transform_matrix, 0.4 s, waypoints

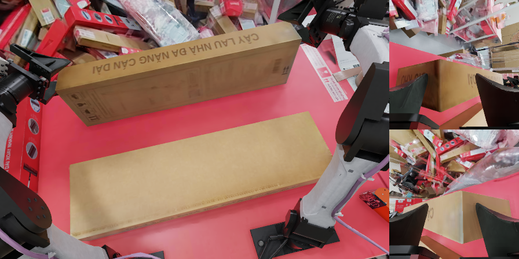R 513 -354 210, 87 38 -33, -2 -62 -79, 87. L 506 287 211, 85 -41 -33, 1 -61 79, 87. Camera 5 -4 701, 45 -4 -89, -21 -98 -6
right matrix: 0.501 -0.025 0.865 0.513 -0.689 -0.617 0.381 -0.354 0.524 -0.787 -0.326 0.210; gripper: 0.087
left matrix: 0.527 0.010 0.850 0.506 0.677 -0.610 -0.412 0.287 0.515 0.792 -0.328 0.211; gripper: 0.087

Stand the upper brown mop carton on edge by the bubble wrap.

right matrix: 0.533 0.005 0.846 0.506 -0.680 -0.592 0.433 -0.328 0.503 -0.806 -0.312 0.230
left matrix: 0.555 -0.026 0.832 0.496 0.664 -0.588 -0.461 0.265 0.501 0.808 -0.309 0.232
